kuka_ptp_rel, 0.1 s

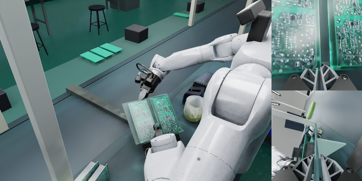R joints -37 -52 12 -66 90 51 49, 412 -3 135, -15 93 -33, 32 -27 -91, 11. L joints 94 -23 -35 -127 -55 11 14, 259 55 54, 49 -61 -63, -63 -74 22, 0. Camera -56 607 748, 51 -64 -58, -78 -62 0

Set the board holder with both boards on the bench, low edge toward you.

R: PTP_REL {A1 2.52, A2 -1.97, A3 -4.36, A4 1.23, A5 -0.41, A6 -0.75, A7 2.48}
R: GRIP(0.0)
L: PTP_REL {A1 2.45, A2 1.25, A3 0.62, A4 -0.89, A5 -0.26, A6 -3.00, A7 1.60}
